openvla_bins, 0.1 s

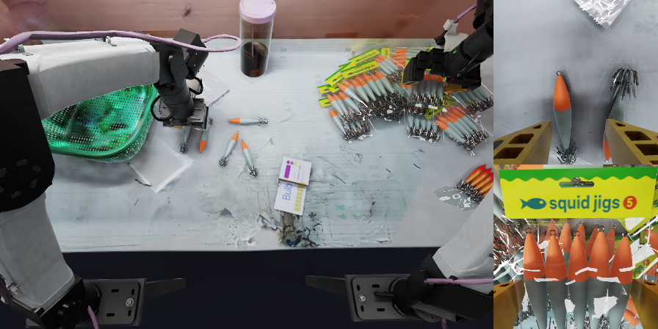R 464 -205 606, 5 19 98, 98 19 -8, 89. L -145 -100 606, -2 29 96, 100 6 0, 45. Camera 550, 0 -41 -91

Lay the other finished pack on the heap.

128 128 128 128 128 127 255 139 132 126 131 130 130 233
